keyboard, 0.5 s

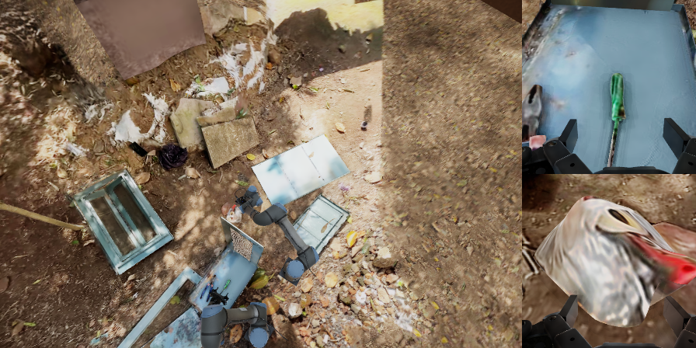R -221 2486 746, -48 77 -42, -66 0 75, 87. L -313 2345 15, 28 75 60, 89 4 -46, 87. Camera 2518, 0 91 41, 100 0 0

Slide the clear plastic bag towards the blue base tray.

R> a19 f1 s23 k2 j2
